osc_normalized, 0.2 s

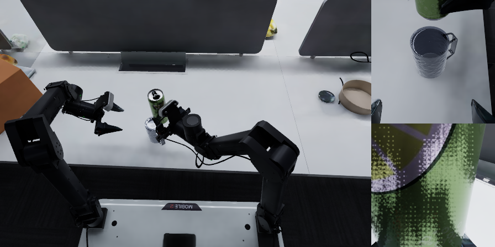R 345 83 158, 64 75 -16, 76 -65 0, 58. L 331 241 149, 10 -80 -59, -99 -13 1, 87. Camera -139 -45 833, 55 4 -83, 3 -100 -3

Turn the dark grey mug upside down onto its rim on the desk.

[0.005, 0.062, -0.034, 0.000, 0.000, 0.000, -0.05, -0.003, 0.001, 0.001, 0.003, 0.004, -0.004, -1.00]
